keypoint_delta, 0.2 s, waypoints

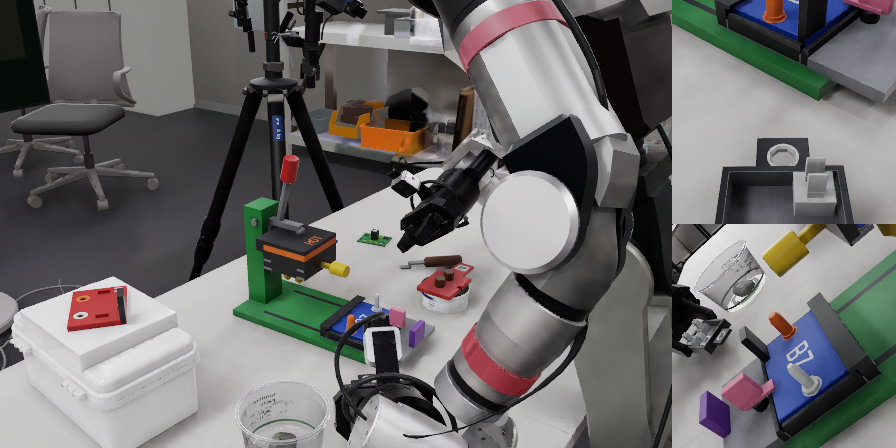R 139 487 1066, -56 26 -79, -53 62 58, 40. L 51 548 699, -11 43 90, 99 0 13, 50. Camera 590, 0 39 92, 100 0 0

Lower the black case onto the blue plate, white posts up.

R501501500502496498497502503 L510468517505497497528497509
